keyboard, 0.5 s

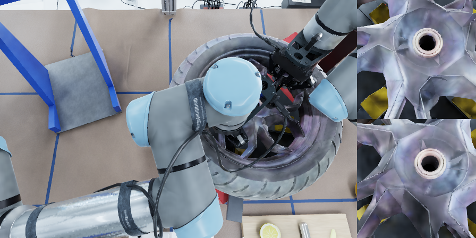R 282 574 303, -14 98 -14, -67 2 74, 14. L 125 572 178, 16 98 11, 58 0 -82, 14. Camera 794, 1 94 33, 100 -1 0

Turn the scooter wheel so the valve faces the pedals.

R> f5 x14 L> f5 x14
